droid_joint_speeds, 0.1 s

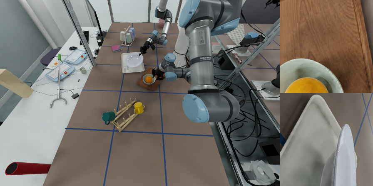R joints 16 -71 90 -17 69 -61, 419 -82 101, 59 60 -54, 39 38 84, 5. L joints -13 -76 -128 -126 -86 48, 258 313 125, 25 -22 -94, -72 61 -33, 33. Camera 377 1048 914, 2 -57 -82, -100 -3 -1

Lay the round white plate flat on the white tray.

[-0.01, -0.01, 0.01, 0.00, -0.01, 0.00, 1.00, 0.00, 0.00, 0.00, 0.00, 0.00, 0.00, 0.63]
